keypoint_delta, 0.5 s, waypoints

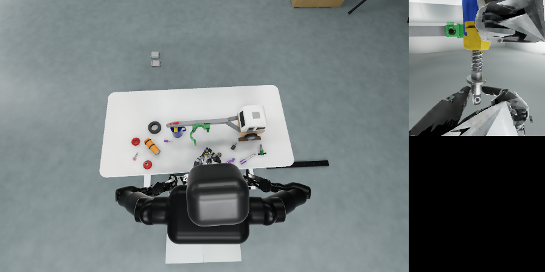R 27 990 291, -36 0 93, -93 -1 -36, 15, tips -17 123 197, -18 159 214, -29 117 165, -49 121 160, -70 124 156. L 23 1129 290, 24 23 94, 97 3 -26, 32, tips 19 104 206, 21 166 209, 30 114 158, 51 119 153, 72 125 149. Camera 1207, 1 94 35, 100 -1 0

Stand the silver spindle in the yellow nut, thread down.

R498507499486501494514501505t500500500i500500500 L500500500469499508531501492i500500500m500500500
